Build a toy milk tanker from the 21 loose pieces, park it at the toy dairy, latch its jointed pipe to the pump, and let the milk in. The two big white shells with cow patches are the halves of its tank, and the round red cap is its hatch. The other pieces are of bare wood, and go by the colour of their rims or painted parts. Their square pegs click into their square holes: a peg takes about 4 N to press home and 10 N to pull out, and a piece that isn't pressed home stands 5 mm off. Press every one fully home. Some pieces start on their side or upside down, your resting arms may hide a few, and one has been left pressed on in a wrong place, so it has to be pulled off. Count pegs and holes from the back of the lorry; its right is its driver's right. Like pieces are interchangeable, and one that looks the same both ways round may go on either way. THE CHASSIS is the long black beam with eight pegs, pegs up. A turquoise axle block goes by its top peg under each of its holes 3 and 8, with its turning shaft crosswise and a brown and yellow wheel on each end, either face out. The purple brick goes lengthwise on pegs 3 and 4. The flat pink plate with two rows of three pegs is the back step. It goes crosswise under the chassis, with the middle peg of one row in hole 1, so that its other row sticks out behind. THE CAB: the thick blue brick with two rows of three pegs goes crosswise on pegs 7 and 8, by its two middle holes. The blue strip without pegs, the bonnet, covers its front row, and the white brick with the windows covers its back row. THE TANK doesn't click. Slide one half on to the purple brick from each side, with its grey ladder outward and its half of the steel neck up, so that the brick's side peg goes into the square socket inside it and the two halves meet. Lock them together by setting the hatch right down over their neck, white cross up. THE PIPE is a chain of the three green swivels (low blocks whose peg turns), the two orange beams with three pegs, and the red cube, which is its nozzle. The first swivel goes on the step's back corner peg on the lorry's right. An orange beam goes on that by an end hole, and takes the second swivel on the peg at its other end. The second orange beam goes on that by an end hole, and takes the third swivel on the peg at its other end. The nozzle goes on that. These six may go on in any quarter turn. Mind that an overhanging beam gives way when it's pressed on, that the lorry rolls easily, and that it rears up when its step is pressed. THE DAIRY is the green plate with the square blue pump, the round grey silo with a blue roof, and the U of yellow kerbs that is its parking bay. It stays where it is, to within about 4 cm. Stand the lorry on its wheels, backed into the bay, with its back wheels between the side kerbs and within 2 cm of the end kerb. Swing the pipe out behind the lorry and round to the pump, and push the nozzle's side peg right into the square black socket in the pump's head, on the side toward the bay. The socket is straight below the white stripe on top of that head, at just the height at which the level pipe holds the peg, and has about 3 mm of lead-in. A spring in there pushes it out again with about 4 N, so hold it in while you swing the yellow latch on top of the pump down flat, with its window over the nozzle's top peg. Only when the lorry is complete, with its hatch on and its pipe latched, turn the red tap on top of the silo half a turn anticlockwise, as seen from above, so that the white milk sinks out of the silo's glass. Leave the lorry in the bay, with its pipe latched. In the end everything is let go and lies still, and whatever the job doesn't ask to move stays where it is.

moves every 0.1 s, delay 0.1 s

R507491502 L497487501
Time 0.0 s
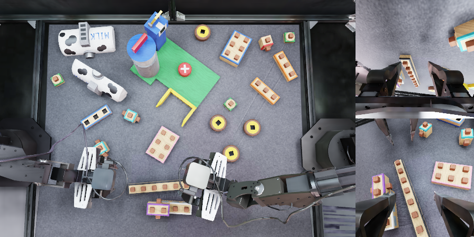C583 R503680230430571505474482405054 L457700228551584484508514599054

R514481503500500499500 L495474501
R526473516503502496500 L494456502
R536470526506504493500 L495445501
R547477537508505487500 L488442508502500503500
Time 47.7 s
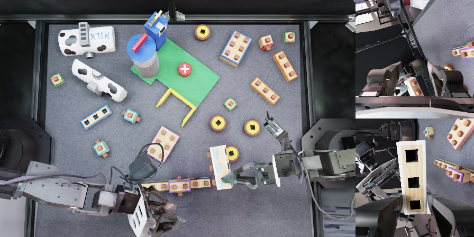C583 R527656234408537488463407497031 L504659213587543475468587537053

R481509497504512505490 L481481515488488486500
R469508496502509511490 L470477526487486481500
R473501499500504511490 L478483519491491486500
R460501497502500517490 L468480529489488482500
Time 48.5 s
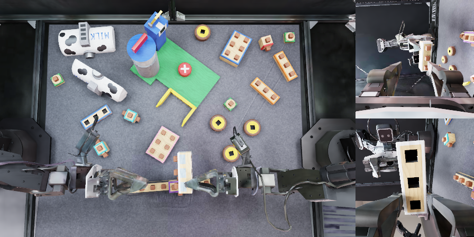C583 R502666230400509499491400498031 L482655235600504502496600502053

R483492499500500510490 L504527503500499495500
R492490501499501506490 L514515499501501497500
R497488502499501504490 L512502499
R498488502499501503490 L507495500
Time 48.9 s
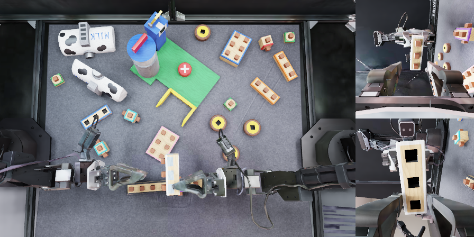C583 R498666229400503499497400497031 L484665236600503503497600502053

R499489502499501503490 L504490499500500496500
R500490501499500503490 L502491500499500497500
R500489502499500503490 L502490499499500497500
R500489502499500503490 L502491500499500497500
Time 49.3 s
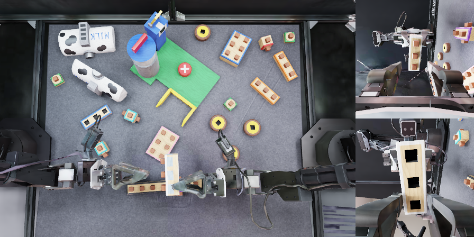C583 R498666229400503498497400497031 L484665236600503503497600502053

R500490503499501503490 L502490498500500497500
R500489504499502503490 L502490498500500497500
R500489503499501503490 L502490499500500496500
R500490502 L502489499500500496500
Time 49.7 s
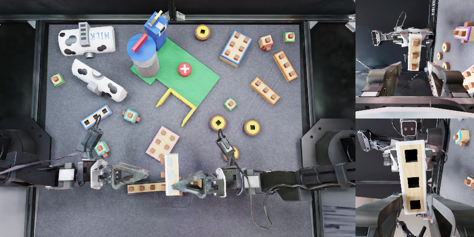C583 R498666229400503499497400497031 L485665236600503503497600502053

R500490503 L502489498500501496500
R499489502499501503490 L502491498500501497500
R499489503499501503490 L502491499500500497500
R500490502 L502491500499500497500
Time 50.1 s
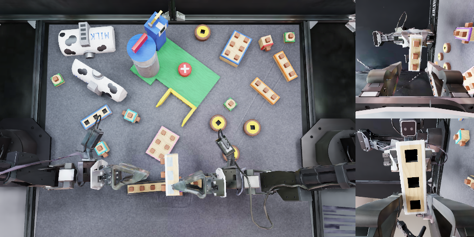C583 R498666229400503498497400497031 L485665236600502503497600502053

R500490501 L502490499499500497500
R500490502 L501491499
R500489502499501503490 L501491500500500497500
R500490501 L502490499500500497500
R499489503499501503490 L502490499500500496500
R500490502 L501490499500500497500
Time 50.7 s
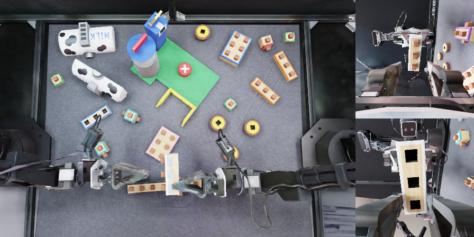C583 R498666229400503499497400497031 L485665236600503503497600502053

R500489501 L501490499500500497500
R500490502 L502490499500500497500
R500490501 L502490499500501497500
R500490501 L502489499500501496500
R499490501 L501490499500500496500
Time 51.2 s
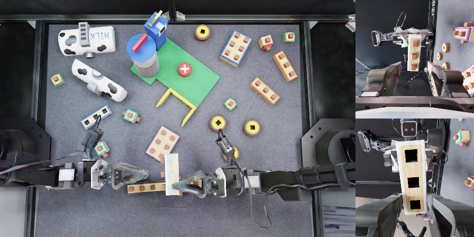C583 R498666229400503499497400497031 L485665236600503503497600502053

R499491501 L502489500499500496500
R500490501 L502490499500500497500
R500490502 L502490500500500497500
R500490501 L502490499500500497500
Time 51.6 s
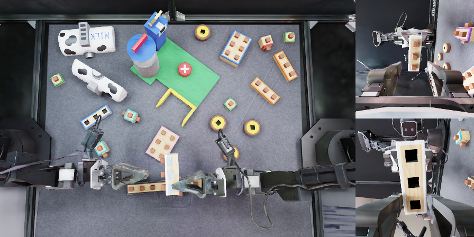C583 R498666229400503499497400497031 L485665236600503503497600502053

R500490501 L502490499500500497500
R500491501 L502489499500500496500
R500491502 L501490499500500497500
R499491502 L502489499500500496500
R499490502 L501490499500500497500
R500490501 L502491500500500497500
R500490501 L501490499500500496500
R500490501 L502489499500500496500
R500491502 L502490499500500497500
R500492501 L501491499
